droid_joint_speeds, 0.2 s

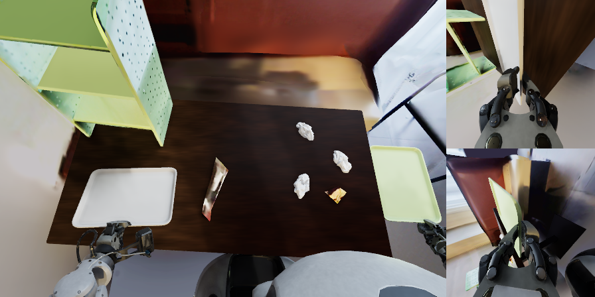R joints -108 -81 143 -79 4 -3 50, 238 -554 -20, 87 -5 -49, -49 0 -87, 5. L joints 156 -57 -130 -119 132 -19 12, 201 502 98, 68 2 -74, -74 -4 -68, 5. Camera 138 215 866, 39 -2 -92, 1 -100 3

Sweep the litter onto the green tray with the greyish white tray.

[0.00, 0.00, 0.00, 0.00, 0.00, 0.00, 0.00, 1.00, 0.23, 0.66, -0.37, 0.57, 0.23, 0.35, 1.08, 1.00]
